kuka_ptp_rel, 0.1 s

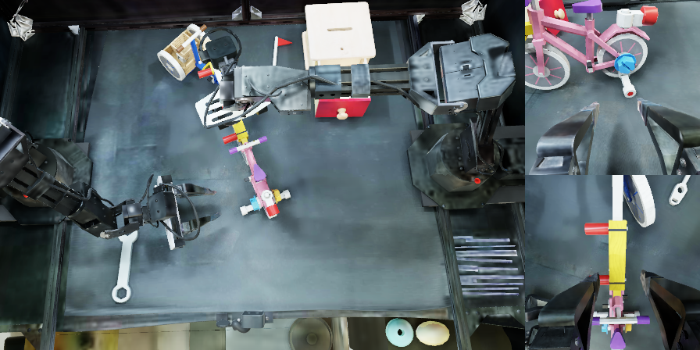R joints -4 21 -16 -16 77 70, 79 18 167, 28 12 -95, 35 -94 -1, 44. L joints -34 17 57 -53 -62 19, -78 79 54, 21 -92 -32, -98 -20 -7, 41. Camera -290 -27 914, 30 0 -95, -3 -100 -1

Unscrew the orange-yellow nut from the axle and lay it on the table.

R: GRIP(43.9)
L: PTP_REL {A1 -0.15, A2 2.71, A3 -2.02, A4 -0.26, A5 -2.63, A6 -0.56}
L: GRIP(42.3)
